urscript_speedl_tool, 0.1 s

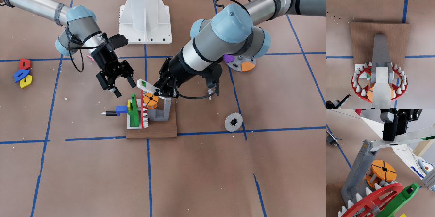R -99 657 378, 54 50 -67, -50 -45 -74, 86. L 8 568 336, -50 87 -2, 4 0 -100, 26. Camera 804, 4 90 43, 100 -4 0

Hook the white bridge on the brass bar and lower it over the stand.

speedl(in_tool([0.000, 0.000, 0.000, 0.00, 0.00, 0.00]), a=5) # right
rq_move(2) # right
speedl(in_tool([-0.015, 0.000, 0.028, 0.03, 0.53, -0.01]), a=5) # left
rq_move(255) # left
